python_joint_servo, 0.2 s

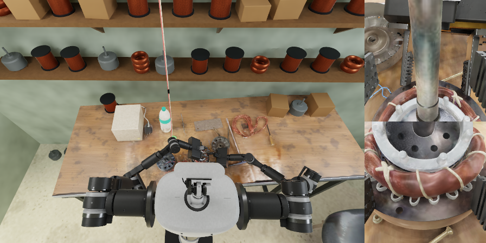R joints -69 52 34 -90 109 36 -82, 420 -124 63, 16 89 -42, 98 -18 0, 66. L joints -106 -96 147 -97 -36 63 33, 428 -97 136, 2 -81 -59, -100 2 -6, 60. Camera -178 43 1380, 57 2 -82, 2 -100 -1
right.servo_j([-1.205, 0.908, 0.602, -1.570, 1.901, 0.631, -1.437])
right.gripper.move(0.066)
left.servo_j([-1.849, -1.681, 2.564, -1.701, -0.621, 1.100, 0.585])
left.gripper.move(0.060)

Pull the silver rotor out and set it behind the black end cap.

right.servo_j([-1.203, 0.905, 0.598, -1.570, 1.895, 0.632, -1.437])
left.servo_j([-1.846, -1.683, 2.563, -1.693, -0.625, 1.092, 0.593])
